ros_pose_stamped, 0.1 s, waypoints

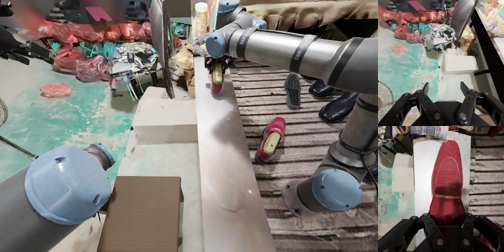R 577 -140 205, 7 1 -100, 4 -100 0, 71. L 370 524 414, 47 0 -88, -1 -100 0, 87. Camera -121 -19 752, 55 3 -83, 2 -100 -2
right_pose: {position: {x: 0.5773, y: -0.1403, z: 0.2045}, orientation: {x: -0.999, y: -0.022, z: -0.035, w: 0.002}}
right_gripper: {position: 0.0714}
left_pose: {position: {x: 0.3702, y: 0.5241, z: 0.4140}, orientation: {x: 0.970, y: -0.005, z: 0.243, w: 0.001}}
left_gripper: {position: 0.0873}

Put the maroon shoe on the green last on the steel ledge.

right_pose: {position: {x: 0.5750, y: -0.1203, z: 0.1825}, orientation: {x: -0.999, y: -0.021, z: -0.034, w: 0.002}}
right_gripper: {position: 0.0318}
